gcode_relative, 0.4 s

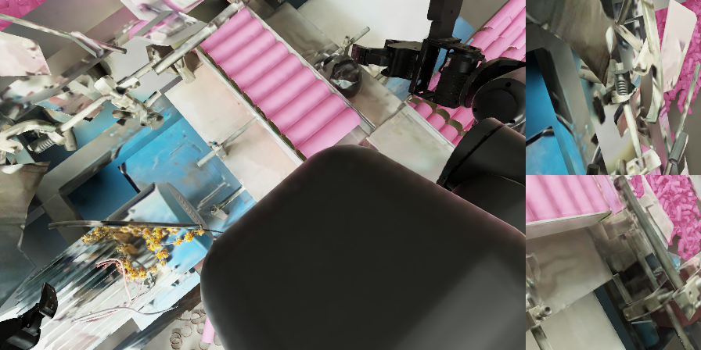R 304 -418 453, 80 -3 -60, -30 -89 -35, 88. L 359 428 454, 75 -33 -57, -38 -92 2, 107. Camera 143 14 1094, 14 -12 -98, -64 -77 0

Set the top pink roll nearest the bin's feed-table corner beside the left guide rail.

T1 G91 G1 X-47.0 Y-31.0 Z-0.8 A5.2 B7.1 C-8.8 S78.8
